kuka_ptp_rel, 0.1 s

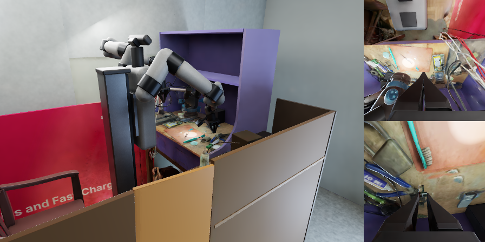R joints -50 25 -69 -83 -53 -13 -65, 480 -37 38, 21 -5 -98, 33 94 2, 17. L joints -71 97 -74 -144 -44 -46 -54, 244 196 231, 12 -1 -99, 4 100 0, 0. Camera -506 -1025 613, 56 76 -34, 81 -59 0

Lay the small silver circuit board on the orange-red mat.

R: PTP_REL {A1 0.01, A2 -0.07, A3 -0.01, A4 0.09, A5 0.04, A6 0.06, A7 -0.01}
R: GRIP(0.0)
